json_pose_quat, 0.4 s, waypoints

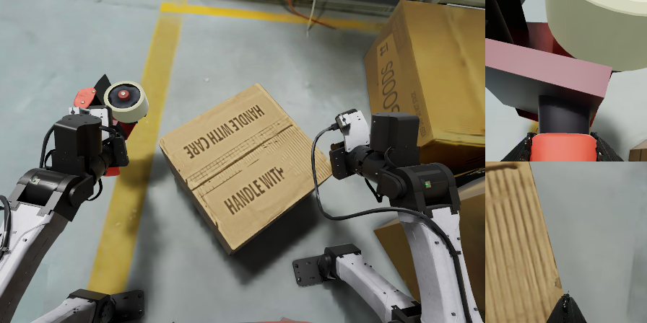R 258 -302 269, 62 4 -78, 20 -97 11, 0. L 369 212 234, 73 -4 -68, -6 -100 -1, 29. Camera 32 2 822, 37 -14 -92, -17 -98 8
{"right": {"position": [0.258, -0.302, 0.269], "rotation": [0.018, 0.937, 0.112, 0.330], "gripper": 0.000}, "left": {"position": [0.369, 0.212, 0.234], "rotation": [0.007, 0.917, -0.029, 0.398], "gripper": 0.029}}

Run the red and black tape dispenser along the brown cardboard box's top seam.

{"right": {"position": [0.261, -0.313, 0.266], "rotation": [0.028, 0.948, 0.180, 0.261]}, "left": {"position": [0.403, 0.204, 0.171], "rotation": [0.010, 0.892, 0.010, 0.452], "gripper": 0.000}}
